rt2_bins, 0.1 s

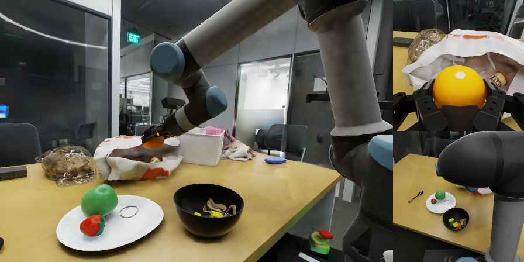R 634 54 167, 86 8 -50, 7 -100 -4, 69. Camera 89 485 281, 62 -77 -11, -77 -63 6

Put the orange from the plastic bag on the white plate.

0 111 144 128 126 134 135 168
